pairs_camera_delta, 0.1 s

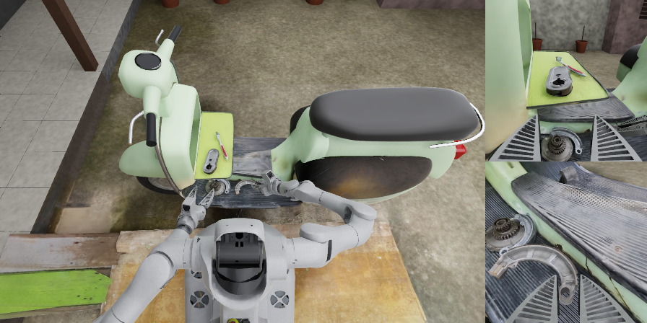R 74 134 1519, -50 0 87, 74 -51 43, 28. L -182 137 1244, 23 -56 80, 97 16 -17, 73. Camera 1423, 1 -54 -84

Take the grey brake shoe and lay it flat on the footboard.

R: position x=-11 y=-5 z=-14 rotation rx=-6.5 ry=+0.1 rz=+5.7 grip=-28 | L: position x=+3 y=+1 z=+9 rotation rx=-1.5 ry=+3.8 rz=-0.6 grip=-7
